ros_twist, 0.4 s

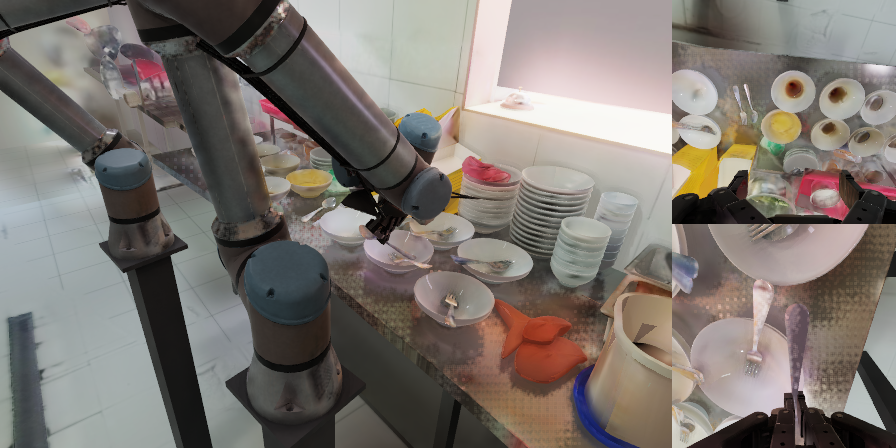R 374 -168 123, 18 37 -91, -98 7 -16, 6. L 379 365 470, 48 0 -88, -3 100 -1, 88. Camera -281 -689 598, 61 63 -47, 72 -70 0

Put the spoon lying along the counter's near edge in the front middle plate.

right_twist: {linear: {x: 0.000, y: 0.000, z: -0.003}, angular: {x: 0.00, y: 0.01, z: 0.00}}
right_gripper: {position: 0.000}
left_twist: {linear: {x: 0.000, y: 0.000, z: 0.000}, angular: {x: 0.00, y: 0.00, z: 0.00}}
left_gripper: {position: 0.088}
